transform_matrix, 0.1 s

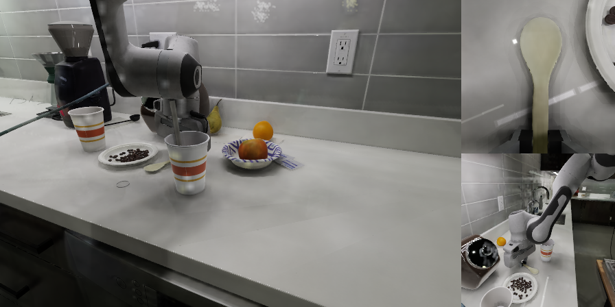R 564 32 13, -10 3 -99, 37 93 -1, 12. Camera 52 -349 296, 83 38 -41, 42 -91 0
matrix: -0.924 0.368 -0.101 0.564 0.367 0.930 0.034 0.032 0.107 -0.005 -0.994 0.013; gripper: 0.012

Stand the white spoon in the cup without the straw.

matrix: -0.924 0.368 -0.103 0.564 0.367 0.930 0.034 0.032 0.108 -0.006 -0.994 0.015; gripper: 0.003
